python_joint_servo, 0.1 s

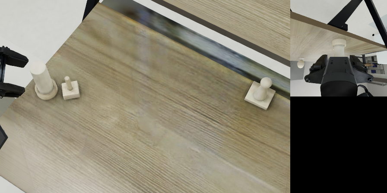R joints 63 55 -35 -45 102 -54, 277 308 63, 44 -70 -57, 85 53 1, 50. Camera 55 -78 748, 39 22 -89, 49 -87 0
arm.servo_j([1.107, 0.957, -0.607, -0.789, 1.777, -0.949])
arm.gripper.move(0.050)

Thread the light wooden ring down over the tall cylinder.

finish()
